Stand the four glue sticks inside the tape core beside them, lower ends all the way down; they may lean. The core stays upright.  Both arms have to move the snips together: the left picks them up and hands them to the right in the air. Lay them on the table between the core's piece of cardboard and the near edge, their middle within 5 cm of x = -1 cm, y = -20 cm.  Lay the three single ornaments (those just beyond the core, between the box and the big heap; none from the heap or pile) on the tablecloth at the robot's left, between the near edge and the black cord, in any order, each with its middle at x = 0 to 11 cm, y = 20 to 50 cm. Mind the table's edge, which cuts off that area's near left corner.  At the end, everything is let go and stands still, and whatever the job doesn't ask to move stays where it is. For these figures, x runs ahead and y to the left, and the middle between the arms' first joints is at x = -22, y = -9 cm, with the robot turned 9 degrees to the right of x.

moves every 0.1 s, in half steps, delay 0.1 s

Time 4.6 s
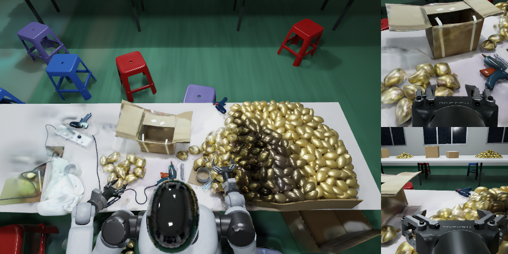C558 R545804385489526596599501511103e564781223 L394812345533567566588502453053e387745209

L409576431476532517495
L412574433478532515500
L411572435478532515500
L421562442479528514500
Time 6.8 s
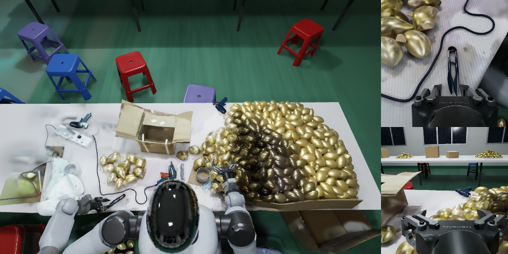C558 R545804385489526596599501511103e564781223 L371853327542586528557500418023e358735234

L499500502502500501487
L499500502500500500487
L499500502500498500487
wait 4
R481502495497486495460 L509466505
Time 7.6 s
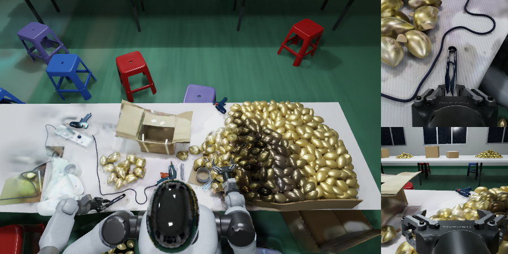C558 R545804385489526596599501511103e566781224 L371853327541587528557500418023e359735234

R460502489494474488460 L518434509500502500490
R453500488492468484460 L544400519
R449500488492464484472 L557384525501506498490
R446498488492464484485 L591402533501510498490
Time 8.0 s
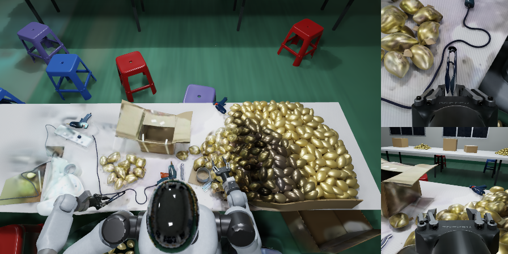C558 R535805383471533590594493533053e577778228 L376835330541587528556500417023e359731231

R447500486492464484493 L614428539502510501490
R444496487492464484500 L634454540501512498490
R446500488494464482500 L639468543502512497490
R446498488494464482500 L640476542501512498490
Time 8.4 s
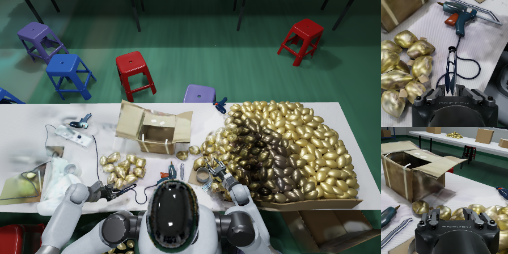C558 R524806379453543577581486557047e591776238 L399825339542587526553500415023e356730237

R447500486492464484500e572482583 L641478540501512498490
R446498488492462484500e568480592 L640478539501512498490
R447502486491462483500 L637480537500512500490
R449502490492464484500 L635480535500512500490e455420689
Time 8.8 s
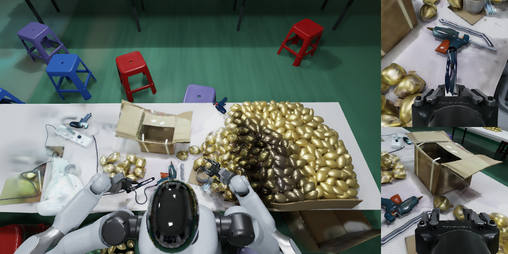C558 R514806376442553561563483575047e602773252 L424822348543587524548500412023e350728256

R449500490495464483500 L634482534500512500490e485316768
R449502490494464482500 L613486528499512502490
R447502489492464484500e519486615 L598492524498510503490e564372713
R448500492492464484500e510486617 L574496515499508502490
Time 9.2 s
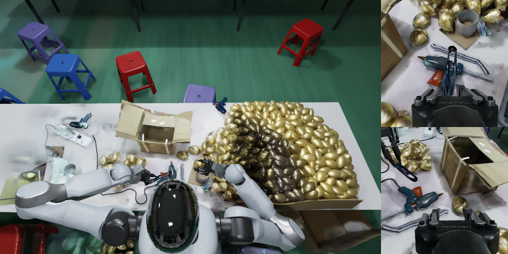C558 R501807372434565538536482592047e607772276 L452817356545587521542500409023e350702301

R452502490494464482500 L547496512
R448500492494466485500 L523498506
R446502491492466484500 L510500500e514482518
R448502492492464484500e500426645 L502502497e512480514
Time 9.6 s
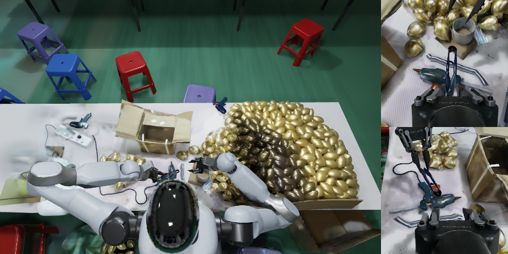C558 R490808369435574517508485599047e606767300 L458817358546587520541500409023e356696315

R451502492492464481500e485424641
R454506494493464479500
R449504490494464482500
R448504492492466484500
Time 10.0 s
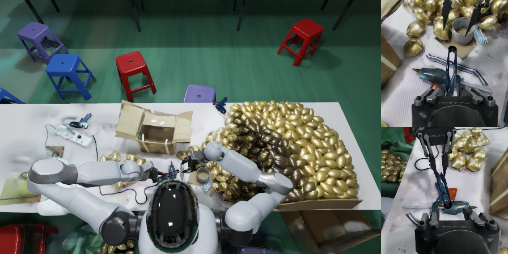C558 R480809366443582495481492598047e600757325 L458817358545587521541500409023e357694317

R449502490492466484500 Le510484510
R460502496494472488500 Le511480511
R470502499496480492500
R488504503498492493500e480468532
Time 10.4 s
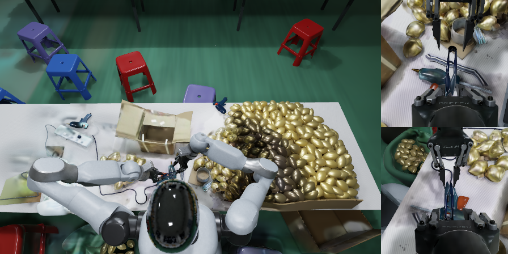C558 R471809363453586480461500592047e588753340 L458817358546587520541500409023e358692318

R496502502e496474518
R505502504
hold
hold
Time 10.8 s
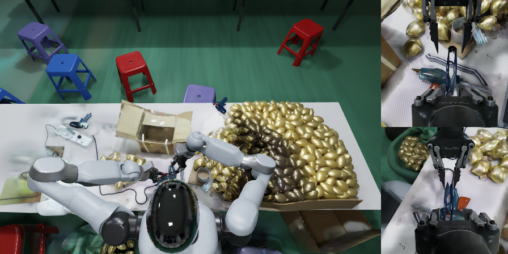C558 R471809363454587480460500592047e586750343 L458817358546587520541500409023e358692318

hold
hold
R489520494500502500500
R480540487500506500500
R478548480
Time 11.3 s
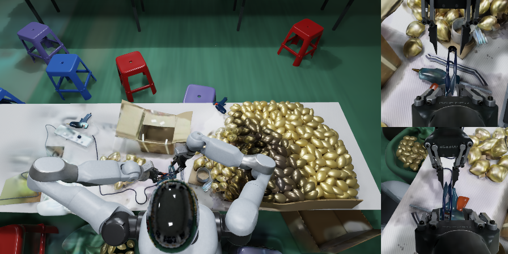C558 R470811364454587481462500592047e586751342 L458817358546587520541500409023e359692318

R482540481499504502500
R490522490500502500463e498504499
R498508493500500500463e500492503
R499498502500500500474
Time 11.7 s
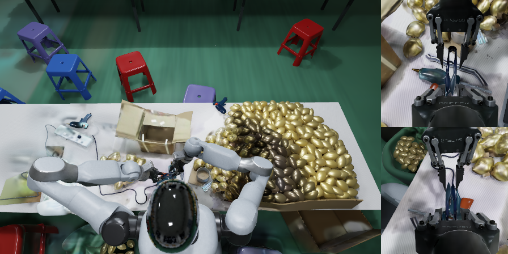C558 R467818361453587482464500593023e585755341 L458817358546587520541500409023e359692318

R500500500500500500488
R500500500500500500488
R500500500500500500488
R498500499
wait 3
L500500500500500500523
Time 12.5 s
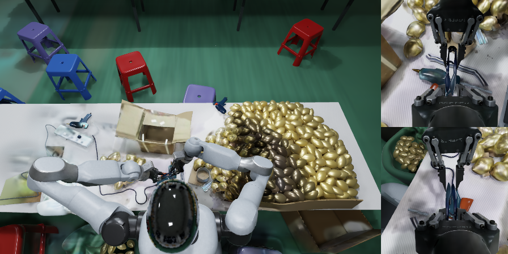C558 R467818361453587482464500593023e585754342 L458817358546587520541500409023e359692318

L500498500500500500523
L500498500500500500518
L500498500500500500506
L483472499500500500527
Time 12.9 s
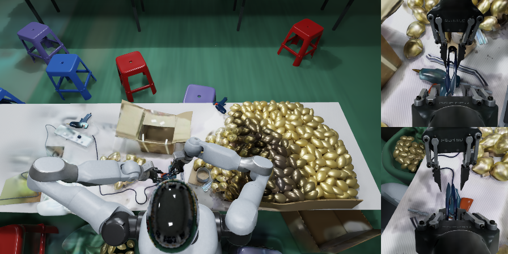C558 R467818361453587482464500593023e585754342 L458817358546587520541500409044e358691317

Re504484508 L469444501500500500526e475474432
R521510483500502500490e527486488 L472444506503500500517e481470437
R546520468501506498490 L478458503503500500505
R570534440500510500490 L488478499
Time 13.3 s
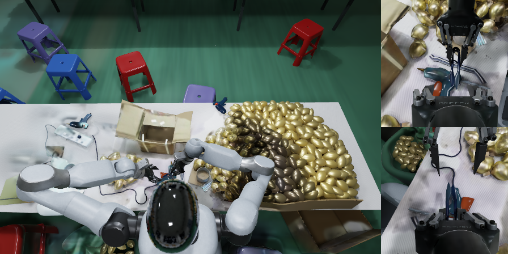C558 R471820359453587484466500594023e591753337 L452807358546587520540500409070e355687308

R583540423499510502490 L497492500e510476503
R591542417497512500490 Le516470515
R588542417497514500490
R587544416497514500490
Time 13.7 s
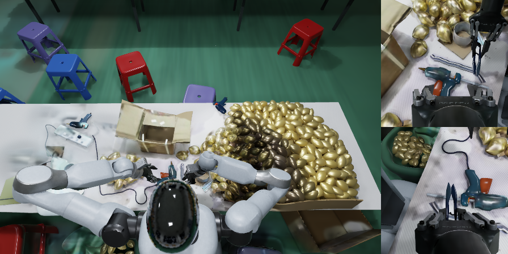C558 R488828344452587488475499597023e607753320 L451806358546587520541500409070e356684306

R588550417497514500490e573464397
R571564429497514500490 Le513480513
R555576439496514499490 Le516476515
R535570456497510500490
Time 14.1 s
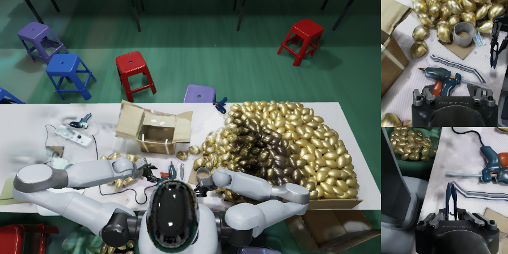C558 R503841331450586493485499599023e618749303 L452806358546587521540501409070e356682307

R524560473497508500490
R511546489
R506538492
R500520497
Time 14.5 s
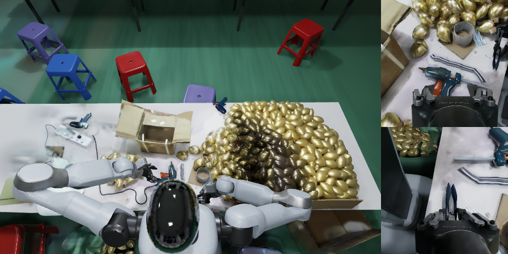C558 R506851328450586494488499599023e619750299 L452806358546587521541500409070e357681307

R500508497 Le508488509
Le507490508
hold
hold
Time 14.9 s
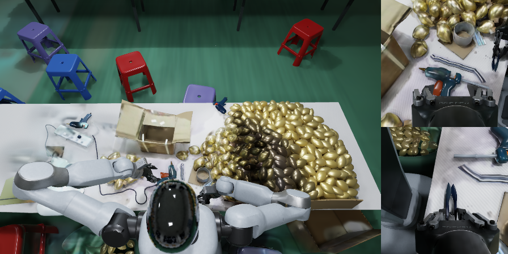C558 R506851328450587494488500599023e618751299 L452806358546587521541500409070e358680308

R498506499
R498510499
R500514497
R500514497
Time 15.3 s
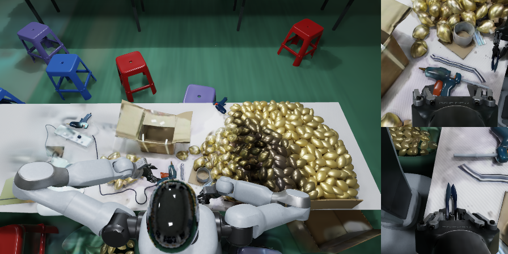C558 R506853328450586494488500599023e618751299 L452806358546587521541500409070e358680308

R500500500
R500500500500500500490
R500500500
hold
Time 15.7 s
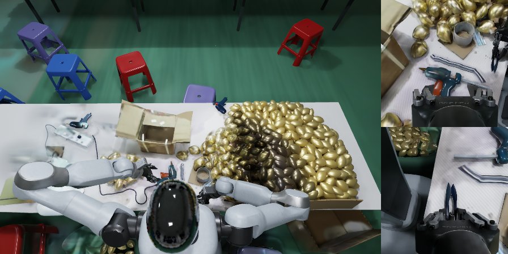C558 R505853328449586494488499599023e618751299 L452806358546586521541500409070e358680309

R502498501500500500520 L523510513493486499532
R502498501500500500520 L546520526487472497532
R500498500500500500516 L571534539481460498522
R502496501500500500505 L588542547477448497506
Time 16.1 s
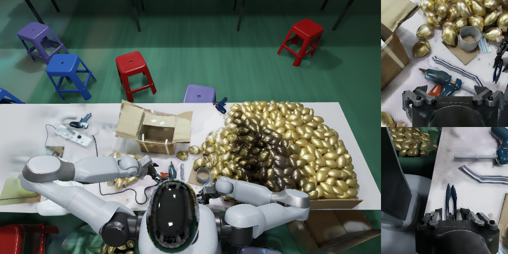C558 R505853328449586494488499599041e618750299 L460810363542588522559491420101e365683321

R512472501 L597542551478446495500
R522448505 L594542552478446495500
R542426518502490497489 L595542554477446494500
R559414529503480492489 L595542557477444494500
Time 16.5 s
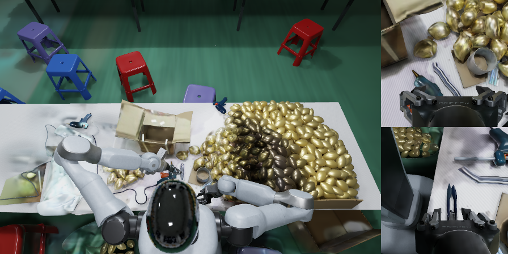C558 R510844328450586491484501599039e621745298 L480818372536591522585477453101e383692344

R571414546505472491492 L595542560477444497500
R574420548506468489500 L597542558477444497500e569600554
R567434548507474491500 L585536557481450495500e547608537
R555444541506478492500 L572532547482454494500
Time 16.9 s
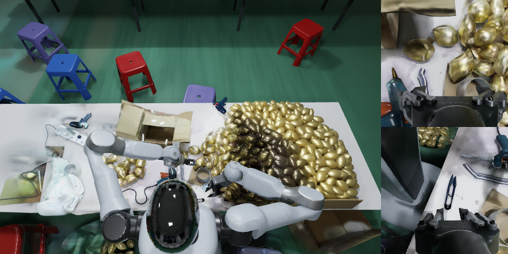C558 R524828335459590483463501593032e624735298 L498827382530594519595471495101e398706356

R540460529502484494500 L553520536488468496500
R527472524502490497500 L536514526492480497500e515570504
R513488513 L514510514496490499500
R504496508 L506504505
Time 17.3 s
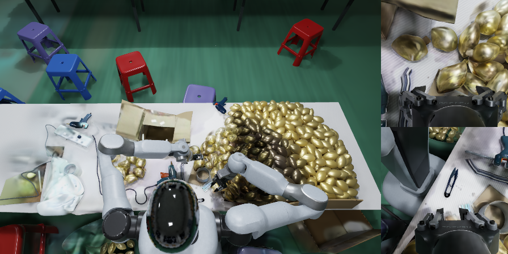C558 R530823338463591481455501589032e625732298 L506830387528594518594469512101e402719359

hold
hold
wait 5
L506522505500496500500
L514544508
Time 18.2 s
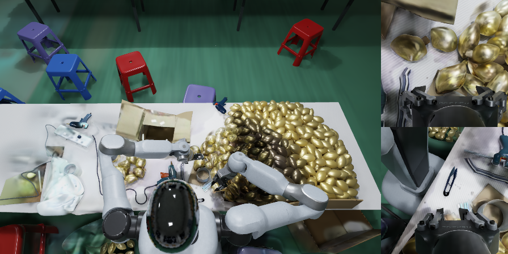C558 R530822339463591481455500589032e625732298 L507831388528594518594469513101e404722359

L514554508500496500500
L510554513502494501500e518548499
L509548515e517548498
L513544510
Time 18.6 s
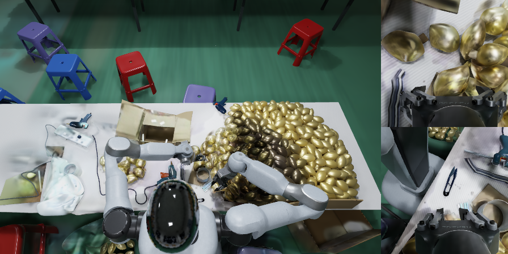C558 R530822339463591481455500589032e625732298 L510842389527594519594470515101e408729359

L511534511
L508530509
L501518506
L498506503
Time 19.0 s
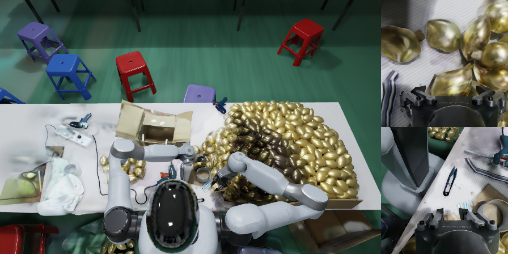C558 R530822339463591481455500589032e625732298 L512848391528594519594469516101e411733359

L499500502500500500460
L499500502500500500460
L499500502500500500460
L497500500500500500464
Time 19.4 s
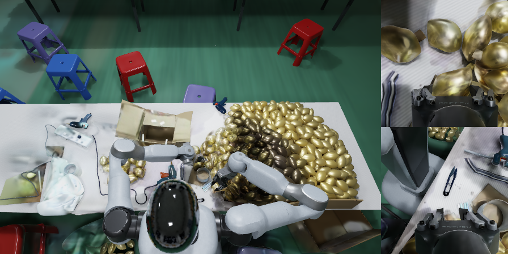C558 R530822339463591481455500589032e625732298 L512848391528594519594469516074e411734359

L500500500500500500463
L500500500500500500463
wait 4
L490468500
L480434497
